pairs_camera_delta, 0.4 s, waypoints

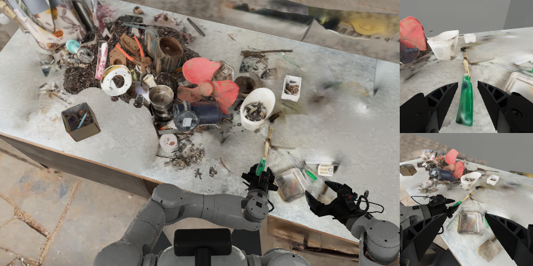R 407 198 1000, -35 -41 84, 91 -36 20, 80. L 266 147 1236, 29 -55 78, 93 36 -9, 50. Camera 1219, 1 -43 -90

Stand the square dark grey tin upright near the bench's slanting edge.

L: position x=-112 y=-104 z=-2 rotation rx=-1.3 ry=-5.6 rz=-6.9 grip=+1
